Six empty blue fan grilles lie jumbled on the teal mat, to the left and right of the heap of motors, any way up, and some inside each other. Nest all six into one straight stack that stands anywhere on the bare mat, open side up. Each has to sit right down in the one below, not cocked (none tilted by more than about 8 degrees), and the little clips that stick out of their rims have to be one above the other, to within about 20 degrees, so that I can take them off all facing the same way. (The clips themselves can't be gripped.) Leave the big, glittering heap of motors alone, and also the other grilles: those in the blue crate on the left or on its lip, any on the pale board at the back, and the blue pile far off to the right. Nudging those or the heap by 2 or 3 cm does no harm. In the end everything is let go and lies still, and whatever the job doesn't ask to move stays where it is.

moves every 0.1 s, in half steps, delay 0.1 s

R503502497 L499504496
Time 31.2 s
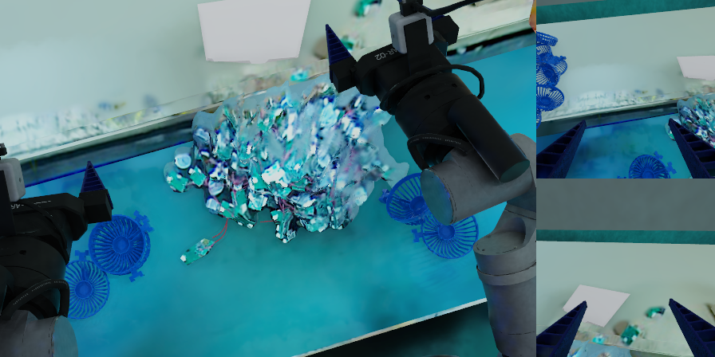C579 R528702349460531586591502542104e577693228 L428701295489559580599499514104e448695188

R504504493500496500500 L500506492499500498500
R520508477497488497500e579482503 L492514472494498494500e458492472
R534510464494482494500e610468504 L481518454488496492500e439486460
R560518441478466483500 L477536418473498487500
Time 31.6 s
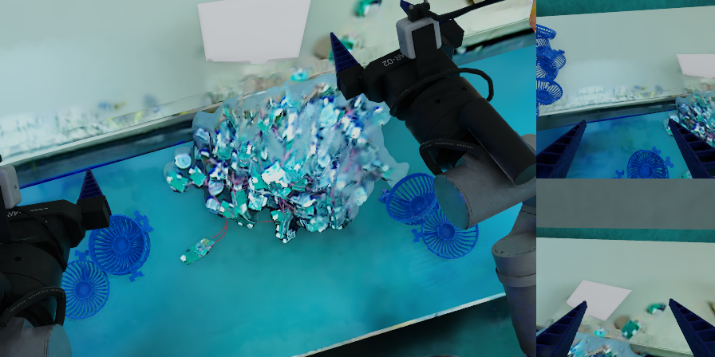C579 R531704345454534582587502548104e590687230 L426704290491563577599496515104e443694185

R575520420465454472500 L480546394460498479500
R592518411457450457500 L519562403458500481500e456482472
R585522401450446451500 L563572425461504484500e470486476
R575522398453446444500 L579584453465508485500
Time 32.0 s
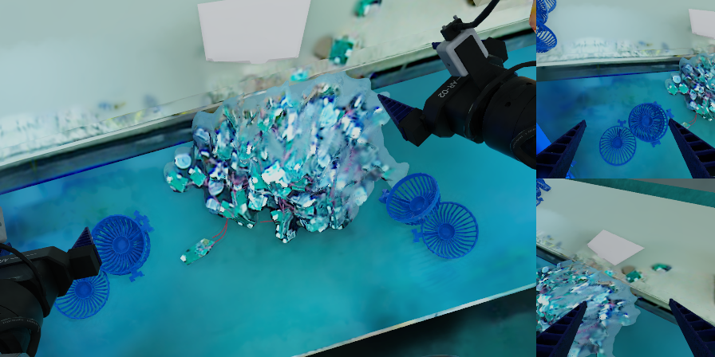C579 R544709327442564551568503574104e614671237 L429714273500580560598487518104e435691180

R566524395456446440500 L564582476468506488500
R546532384461446438500 L538558493479502494500e481494515
R540538385467446438500 L516534501490502497500e467488505
R525552384479446439500 L500516500
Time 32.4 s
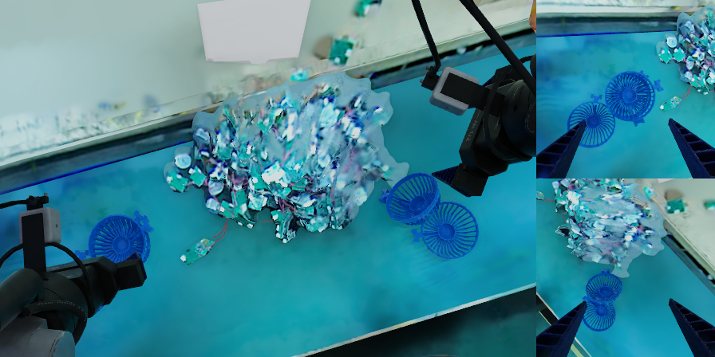C579 R557715304467594506537506593104e619654252 L439727268507590544597483518104e433690182

R518562388490448443500 L501506498
R507570410497458455500
R502574438502466467500e462518528 Le469484499
R502554467502480480500e477498526 Le463482497
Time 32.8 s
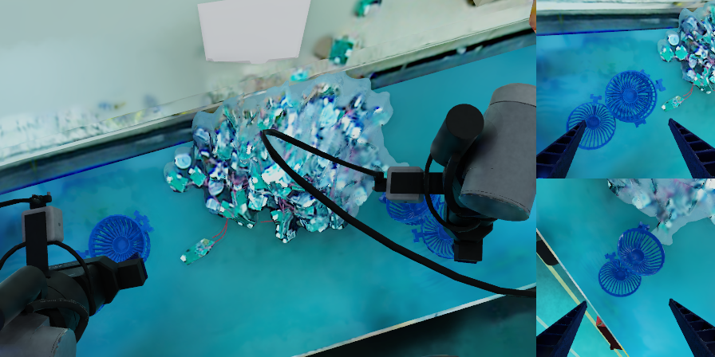C579 R561730284507600496505503600104e612656260 L439728268508590543597483518104e431689181

R502530486501488490500
R500512500501496496500
R498504499
hold
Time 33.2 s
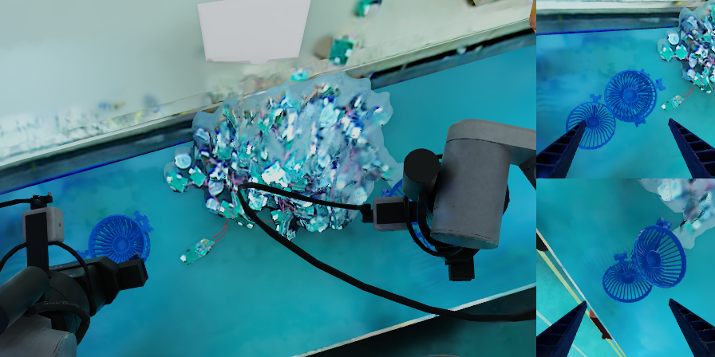C579 R561734281512599497500503600104e609656263 L439729268507590543597484517104e428688181

hold
hold
hold
hold
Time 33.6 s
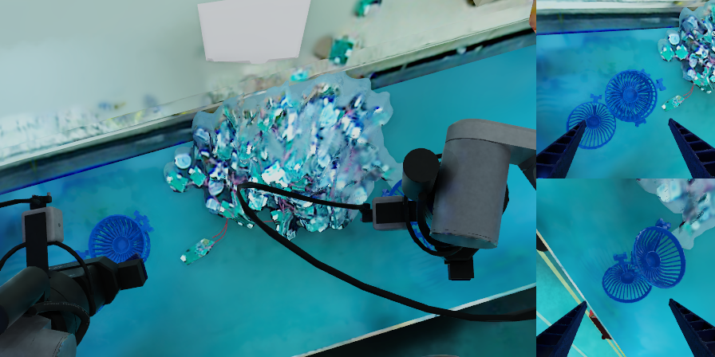C579 R561734282512599497500503600104e609656263 L439729268507590543597484517104e427687180

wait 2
L504510507504504501500
L505522516510508503500
L510544522520518508500
L515556527528526511500
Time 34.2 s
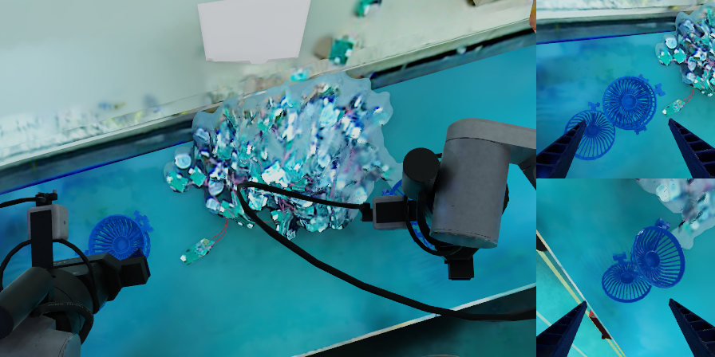C579 R561734282512599497501503600104e609656263 L440732273508585551599486508104e428687178

L514552517515516505500
L505540510
L503522509
L503512505
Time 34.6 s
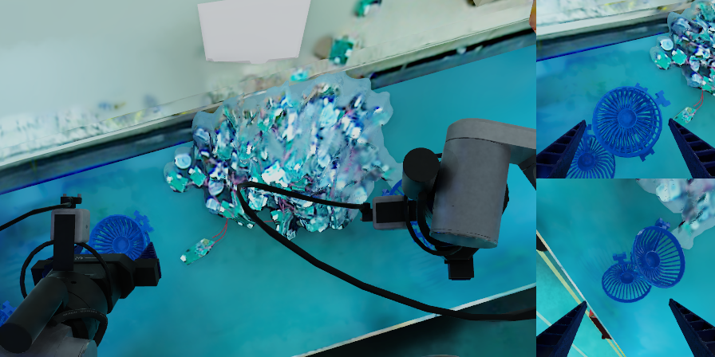C579 R561734282512599497501503600104e609656263 L442740275510582556599488501104e430688173

L501504502500500500470
L499502502500500500470
L500502500500500500482
L500502500500500500487
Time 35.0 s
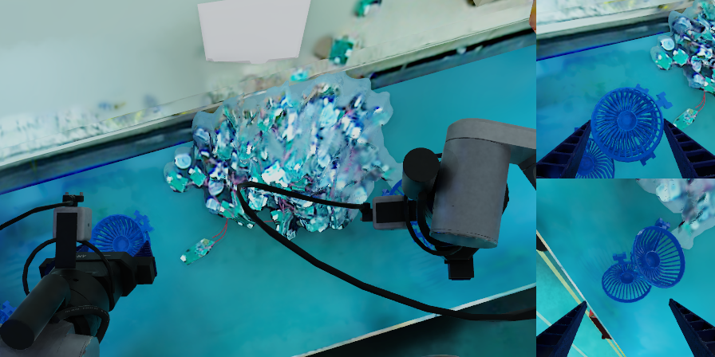C579 R561734282512599497501503600104e609656263 L442740276510582556599488501088e431688174

L500502500500500500487
L500502500500500500487
L500496500
L500488500
L502462499500502500490
L506436500499504502490
L557440490498522508490
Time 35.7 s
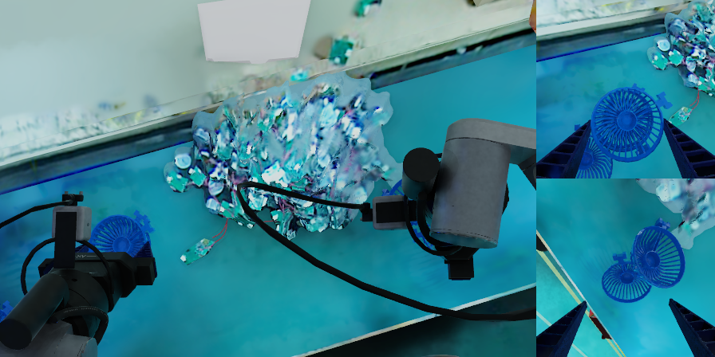C579 R561734282512599497501503600104e609656263 L443736275510583555599487500087e430688175

L611454480496542511490
L643474471495552509490
L645486471497552510490
L648498468498552508490
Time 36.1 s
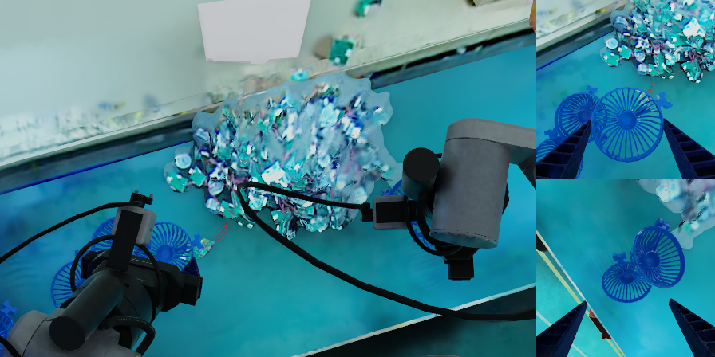C579 R561734282512599497501503600104e609656263 L464729271519585548596494473087e430689182

L648504468498552506490
L644514467500552506490
L642522466501552504490
L626536470501546502490
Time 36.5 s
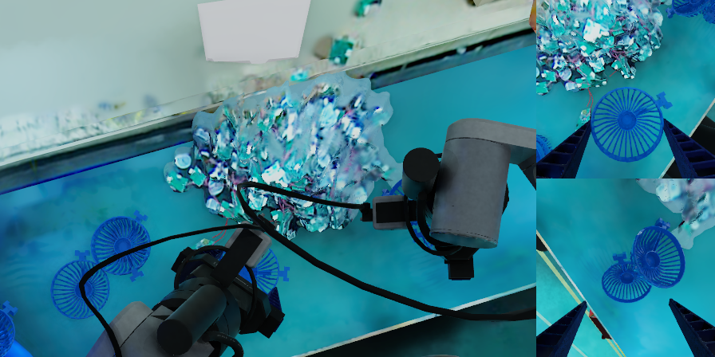C579 R561734282512599497501503600104e609656263 L498731263533587537577498436087e436692192

L608546477504540501490
L560542483501526502490e504498522
L523530493499512502490e491496516
L502516501
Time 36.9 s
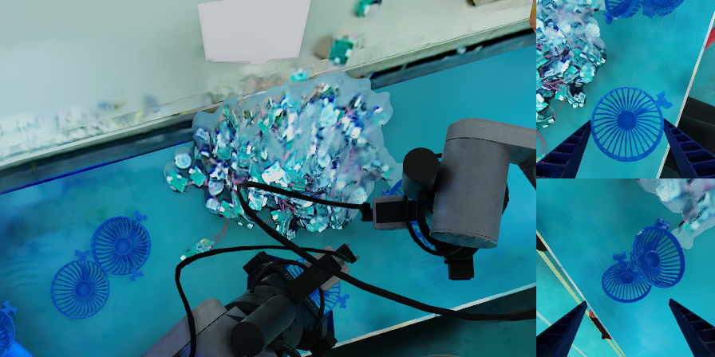C579 R561734282512599497501503600104e609656263 L512739260539587531563500422087e440692197

L501506498
hold
hold
R504514499 L498508501
R509528499 L498516499
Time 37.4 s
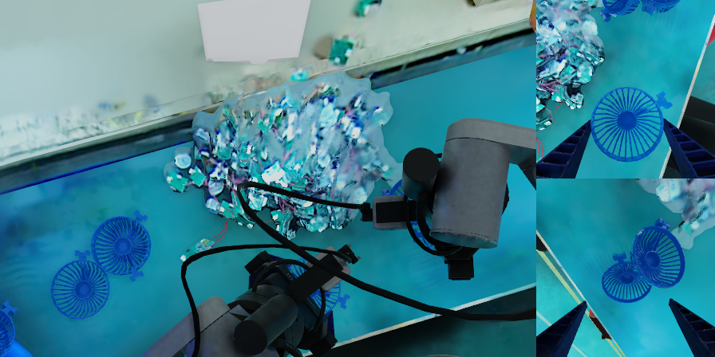C579 R561735282512599498501502600104e609657262 L512740260539587531563500422087e440692197

R516548495502500499500 L497526497
R521562492504500499500e512500487 L497532497501500498490
R516556488e509498492 L497528497
R514540496 L497524497
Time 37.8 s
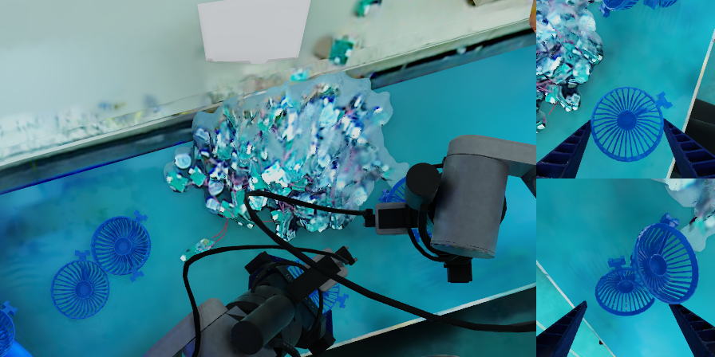C579 R565745281512599500501500600104e610658261 L512745260540586532563500422087e439692195

R504524501 L500514500
R503516497 L498508499
R501508496500500500469 L500502500499500502518
R501504496500500500469 L501502498499500502518
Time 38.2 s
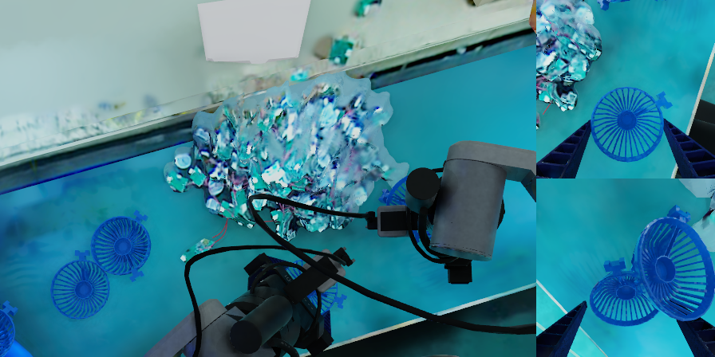C579 R565748282512599500501500600098e610658260 L512747260539586532563500422089e439692195

R501502496500500500481 L501500498500500500513e494498506
R499502498499500502488 Le492496506
R499502498499500502489
R499500498500500500489
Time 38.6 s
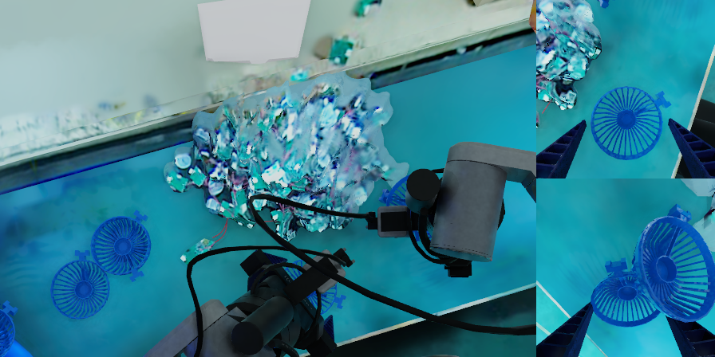C579 R565748282512599500501500600085e610658260 L512747260539586531563500422103e438692195

hold
R503494497 L497498497
R506488495 L492496493
R517466493 L475488480
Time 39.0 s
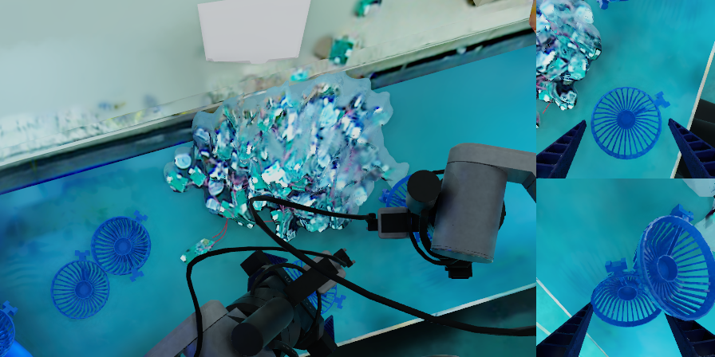C579 R566747281512599500501500600085e612657260 L511746259539586532563500422103e437691194

R526448491 L459482469
R516440476499534498490 L425464485493482502500
R503440457495568494490 L398450506489466503500
R477456451497584491490 L377450527490458505500
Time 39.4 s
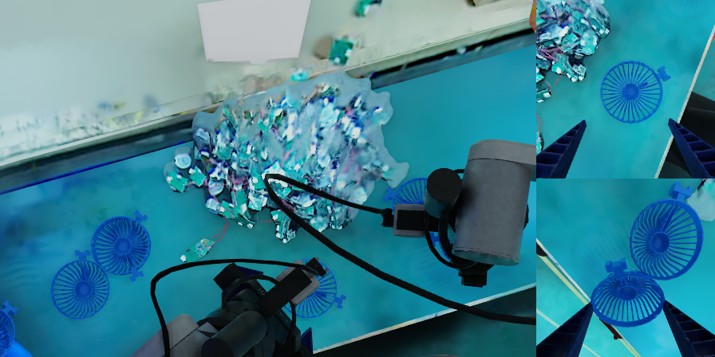C579 R569738276513599496519501598085e614653260 L500741256536588531569498427103e431689191

R463472451497594489490e470514524 L369460531490454505500
R449482455502596488490e464514529 L364466527492448506500
R452486464505596485490 L362470520494446506500
R447488463505594485490 L360478505494446505500
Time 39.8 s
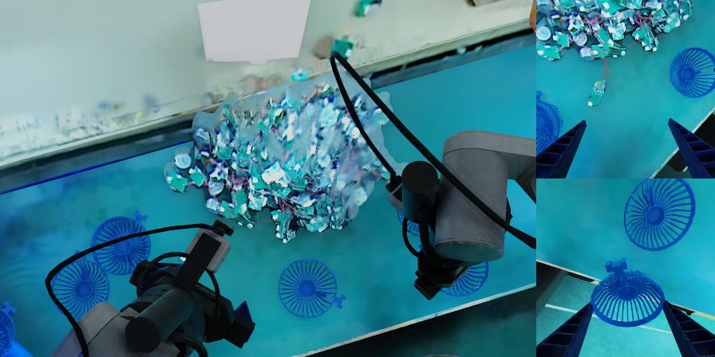C579 R561732265515598485578497562085e609657263 L474734261521591535589496455103e424686188

R445490468507596483490 L359480496496446505500
R441494474509596484490e471514514 L360488480498446506500
R441494475511596485490e474504515 L363492470501446504500e467462429
R440494486515596486490 L380508463501452502500e475464423
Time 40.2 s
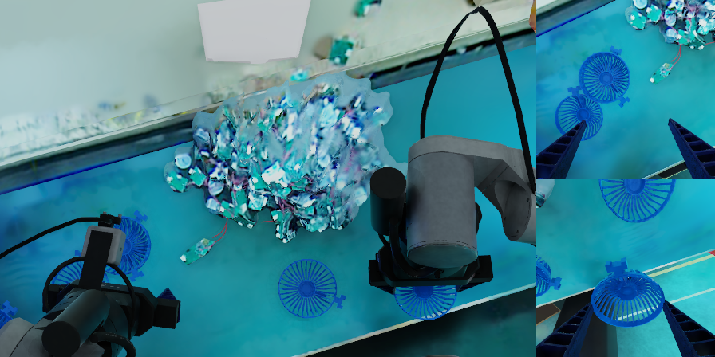C579 R550731258514597480599485493085e602663264 L446730259504592538600498493103e419681178

R434496484516594490490 L396518464503458503500
R435498488517594493490 L439522475502474501500
R434500490517594493490e474516502 L472522489500488500500
R432502496518596497490e475512505 L492512500
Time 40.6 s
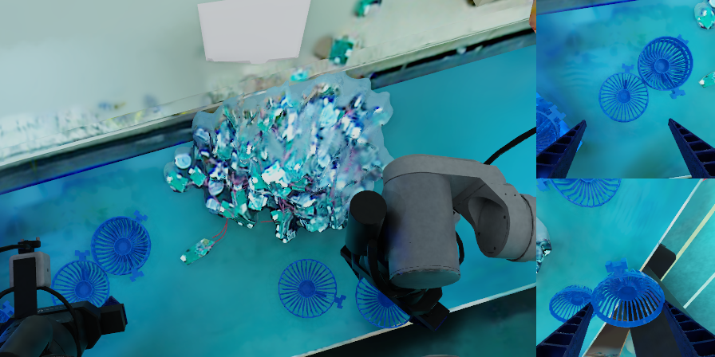C579 R535731255508598484560482422085e595670263 L429734254494592540598499517103e417677167

R430502502519596500490 L496506499
R430506502517594505490
R432510504517594507490
R437514508515592511490e472532477
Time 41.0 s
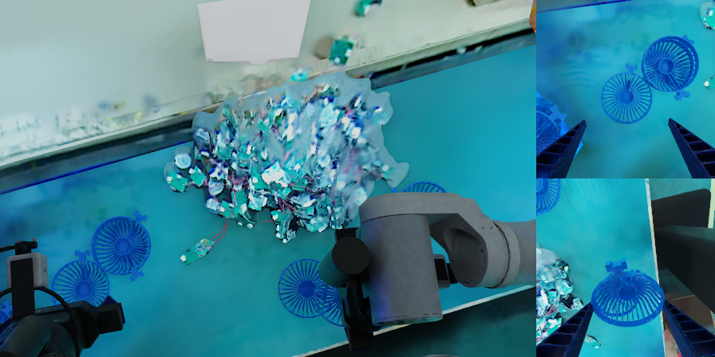C579 R522732257499600494501494400085e590675261 L428734254494592539598499518103e417677166

R438520512514588515490e475528478
R461520511509556511490
R481520500504530507490
R495512503503514503490
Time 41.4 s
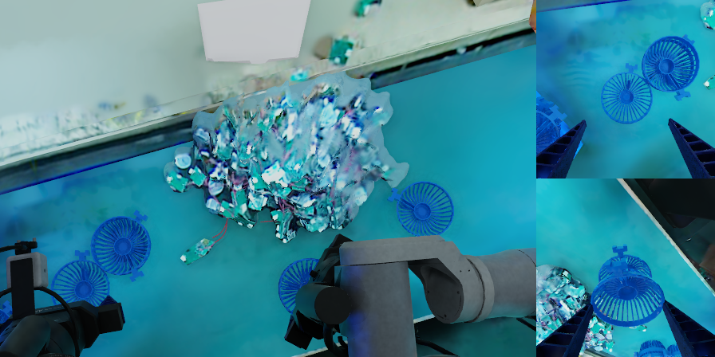C579 R511736259490599507449501414085e585681256 L428734254494592539598499518103e417677166

R499506498e503494509
Re504490514
R503500505
hold
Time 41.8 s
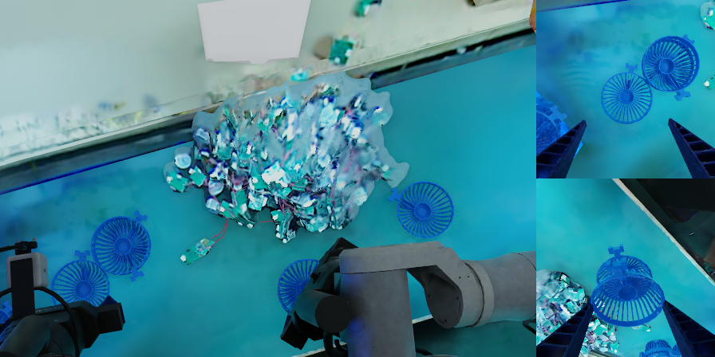C579 R511737259489599507448500414085e586681256 L428734254494592539598499518103e417677166

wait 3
R501508504 L498512506
R501516504499502502490 L498524512
R501526504 L498544520499498502500
R503534503498502501490e512490508 L498558527
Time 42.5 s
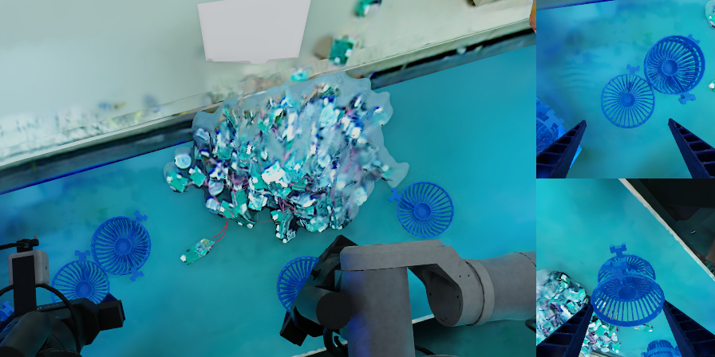C579 R511739260488599507448500415085e587680256 L428738255493592539598500518103e418678167

R504530501e509488513 L500552521
R504520501 L499538516
R499512498 L501520511
R501508498 L502512507
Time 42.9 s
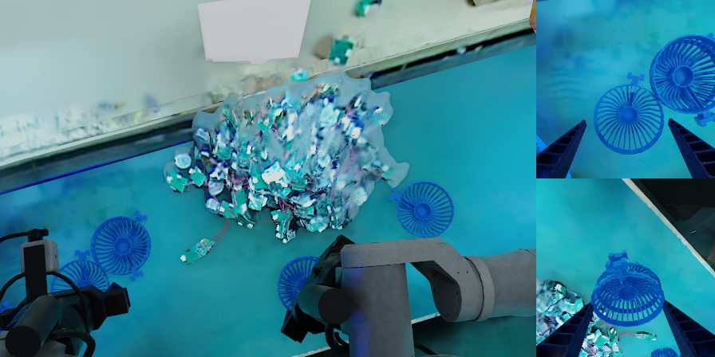C579 R511744260488599507447499415085e589679256 L427747259492592539598500519103e420681170

R499504498500500500519 L501504504500500500470
R499502498500500500519e498496508 L501500502500500500470
R501502496498500499514e498496508 L501500502500500500482
L502500501500500500489
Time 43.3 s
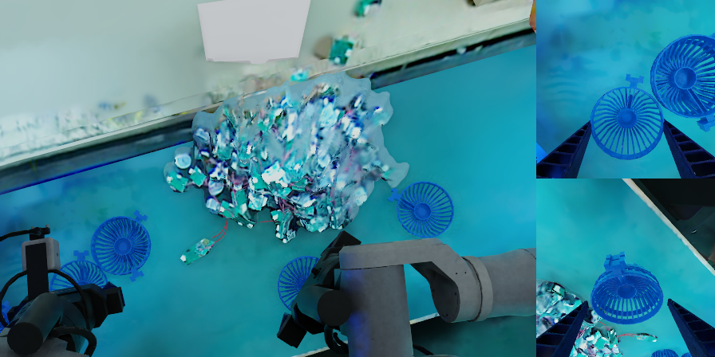C579 R511744260488599507447499415102e589679257 L427748259492592539598500519085e421681171

L502500501500500500489
L502500501500500500489
hold
R500494500 L502494501
R500488500 L502488501
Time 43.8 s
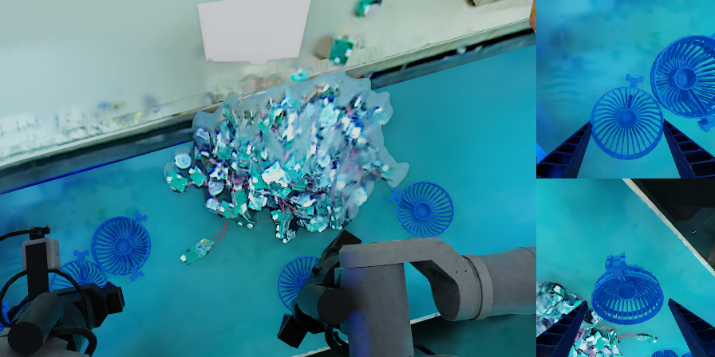C579 R511744260488599506447499415102e589678257 L427748259492592539598500519085e420681171

R501464504506500502500 L501464502502502501490
R504444507508502502500 L499442504502504501490
R529428540516506501500 L539426504517532499490
R555422571525508501500e549448532 L579420503532558499490
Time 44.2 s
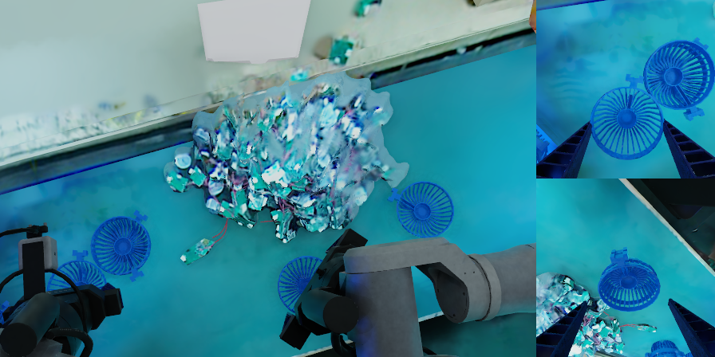C579 R513737262488599510445502416102e590676259 L429740259495591541599500513085e419679170

R577436591517510493500e557430539 L614446495527568506490
R584454595503510484500 L628470500519566514490
R590472607484514472500 L646488503509566513490e514528538
R598486610470516461500 L644492509505564512490e517540568
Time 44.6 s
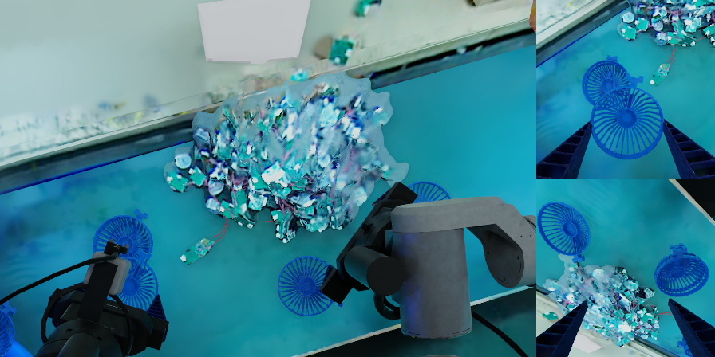C579 R532726280501599512441510420102e597663268 L455731259514584552592509461085e417677169

R585504597464518460500e460442561 L643498511502564513490
R574520573459516458500e436454560 L641502512503564518490
R547524544473510471500 L641504512501566523490
R521520519488506486500 L639506509497568529490
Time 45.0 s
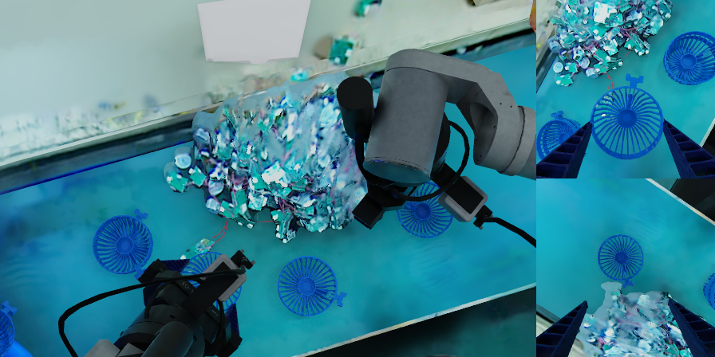C579 R545728294525596488436507423102e591654276 L481731261525586545568518429085e423684186

R508512500493502496500 L632506507487576529490
Re500470515 L624506505476582530490
Re501460517 L584504505469580513490
R503496505 L553506498463576497490e518440612
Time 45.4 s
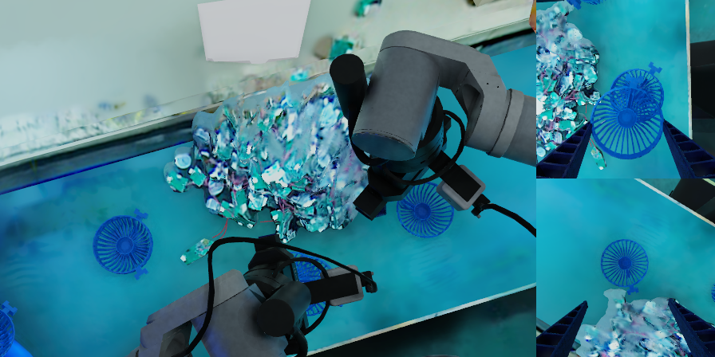C579 R547731295528594483435506424102e588652279 L508732260528595517513514402085e438686216

L515508507476548489490e479450562
L496508511492526485490
Re499476510 L491508501497510491490
Re499476510 L497502503
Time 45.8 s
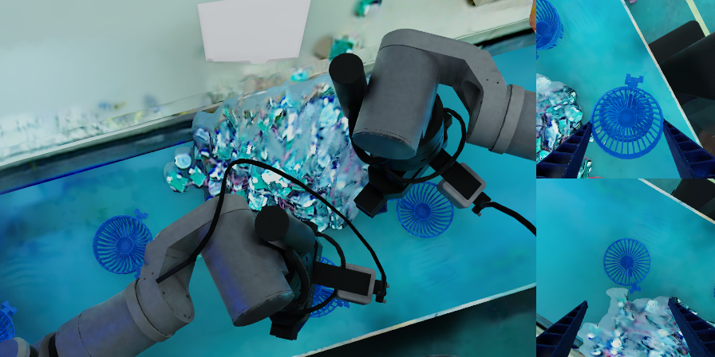C579 R547730295528594483435506424102e588650280 L512734259537593493480500402085e437678228

R501498504
hold
hold
hold
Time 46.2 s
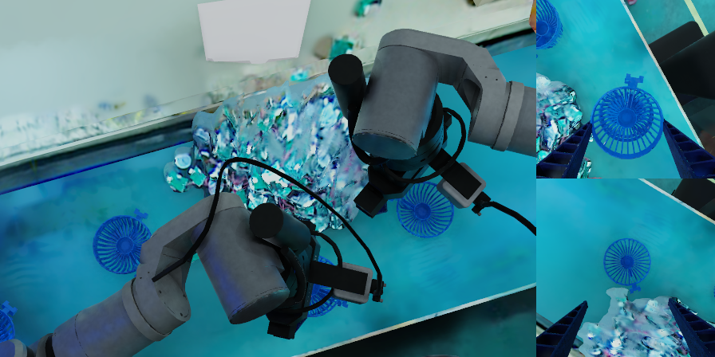C579 R547730296529594484435507424102e588648280 L512734260537593492480500402085e437678227

hold
hold
hold
hold
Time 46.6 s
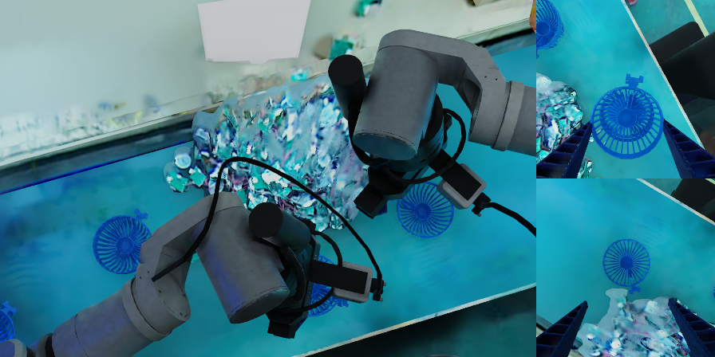C579 R547730295529594484435506424102e589647280 L512734260537593493481500402085e437678227

hold
R510516495501496502500 L498508501
R519532487501494504500 L498514501
R542554471497488510500 L496524501501498502490
R554568462495482515500 L494530500
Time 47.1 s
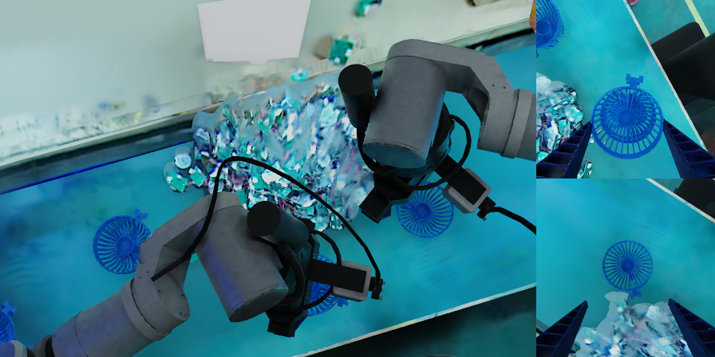C579 R550736294525596486439504421102e593649278 L512736261537593494481501402085e437679227

R545566468496490507500 L496528499e492498498
R524556478 L496522499e492496500
R507536492 L496512499
R509522492 L498508499
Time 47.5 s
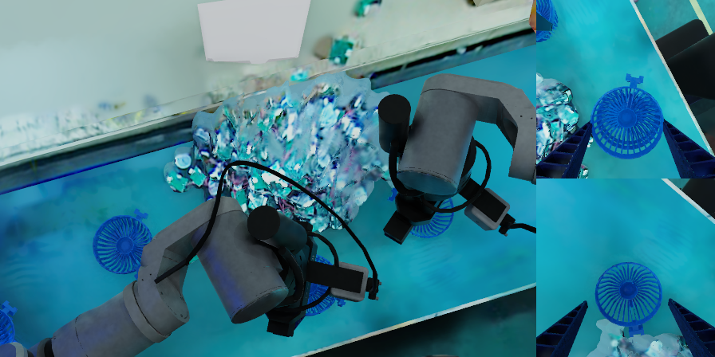C579 R556746290522596485443501418102e599651274 L512740260537593494482501402085e436679226

R502510499500500500471 L498504499502498501520
R502506499500500500471 L499502498500498500520
R502502499500500500481 L501500498500500500514
R502502499500500500489
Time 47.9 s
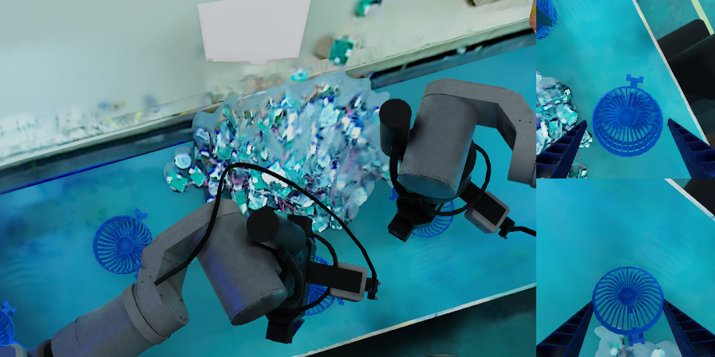C579 R556748289522596485442501418085e599652273 L511741260537593494483501402102e436679226

R502502499498498499489
R502502499498498499489
hold
L505498497
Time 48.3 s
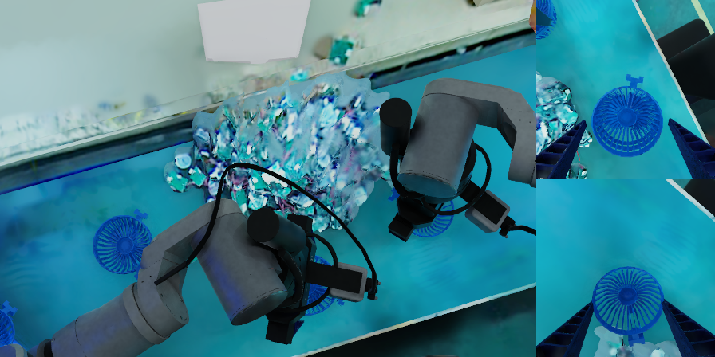C579 R556748289522596485443500418084e599652273 L511741260537593494482501402103e436679226

L511496497
L531486493
L549480490
R501496498 L539478510508464494500
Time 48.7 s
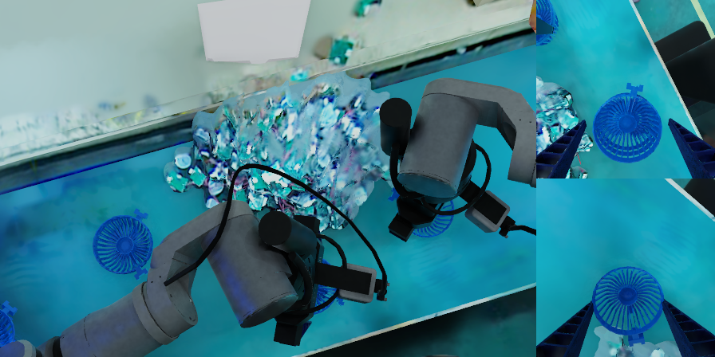C579 R556748289522596485443500418084e599652273 L515739260537593494483501401103e438680226

R501490498 L515482532518426489500
R497464497500482500490 L476486539513412485500
R492440498502464501490 L448488539505410483500e474530423
R473434487502432501490 L410486541505404485500
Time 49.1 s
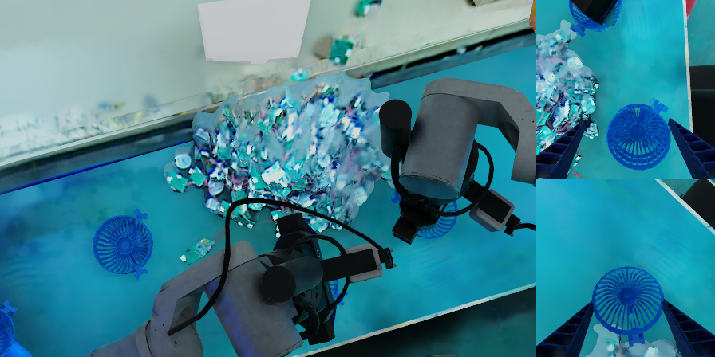C579 R557744288524596487450500413084e599650274 L515736267538590523535509407103e438685217

R457438476500406500490 L393480530504406487500
R447450469499396502490 L376478516502410492500
R447458469500396500490 L367476509504414495500
R445466466500398500490 L365478498507420498500
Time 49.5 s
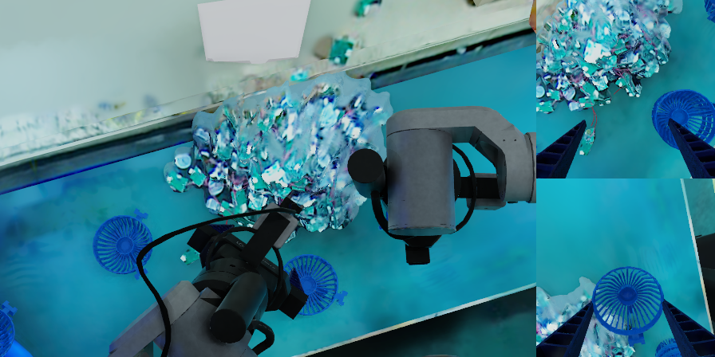C579 R547731283526596506522500403084e595645278 L488732274517586549590507457103e434689199

R444472466500398500490 L363480491506424500500
R444476466500398500490 L364486479508428500500
R444480464500398500490 L363490475510430501500
R444484466500398500490 L382502470509440497500
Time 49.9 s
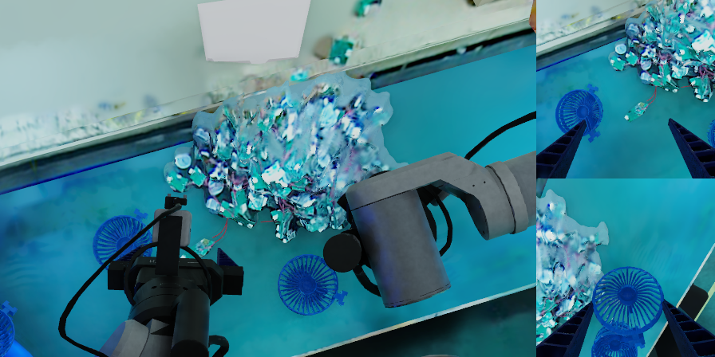C579 R537727277517596520577500436084e588644282 L463729272491582556600508503103e433690187

R442486463500398500490 L394508476512448493500e511496422
R442490463500398500490 L433514486511466493500e514496440
R443492461500398500490 L468516494507482492500
R442498463500400500490 L489510501504494495500
